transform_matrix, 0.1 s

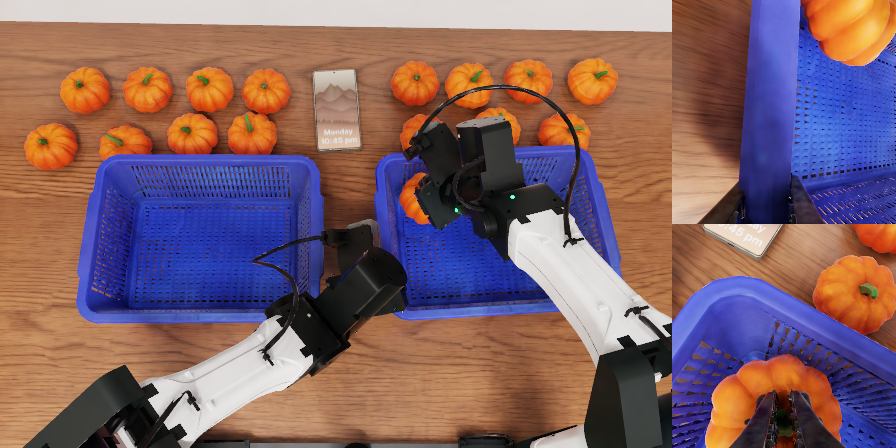R 403 -110 115, 52 29 -80, 58 -81 7, 4. L 268 -49 92, 53 -45 -72, 6 -83 56, 17. Camera 46 35 896, 35 -1 -94, 1 -100 1
right matrix: 0.633 0.577 0.516 0.403 0.501 -0.814 0.295 -0.110 0.590 0.072 -0.804 0.115; gripper: 0.004
left matrix: 0.848 0.057 0.528 0.268 0.338 -0.825 -0.453 -0.049 0.409 0.562 -0.719 0.092; gripper: 0.017

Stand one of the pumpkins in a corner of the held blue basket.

right matrix: 0.655 0.578 0.486 0.395 0.503 -0.814 0.290 -0.112 0.563 0.054 -0.824 0.093; gripper: 0.000
left matrix: 0.851 0.065 0.521 0.268 0.336 -0.830 -0.446 -0.048 0.404 0.554 -0.728 0.090; gripper: 0.000
